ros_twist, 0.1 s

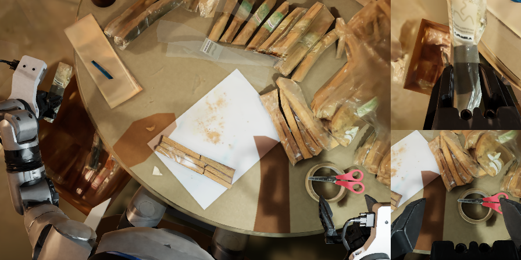R 240 -278 192, 72 33 -61, 37 -93 -7, 84. L 241 381 68, 51 1 -86, 8 -100 4, 27. Camera 148 -12 858, 17 7 -98, 36 -93 0

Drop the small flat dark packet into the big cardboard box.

right_twist: {linear: {x: 0.000, y: 0.000, z: 0.000}, angular: {x: 0.00, y: 0.00, z: 0.00}}
right_gripper: {position: 0.084}
left_twist: {linear: {x: -0.048, y: 0.130, z: 0.005}, angular: {x: -0.02, y: 0.06, z: 0.48}}
left_gripper: {position: 0.000}
